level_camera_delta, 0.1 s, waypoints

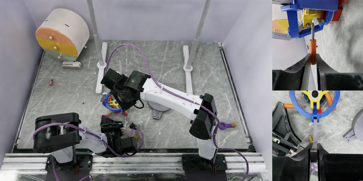R -18 785 381, -19 93 31, 80 -3 60, 9. L -114 892 367, -8 28 96, 16 95 -27, 11. Camera 954, 3 86 51, 100 -4 0

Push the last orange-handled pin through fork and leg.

R498502503497501501491 L500500500500500500489
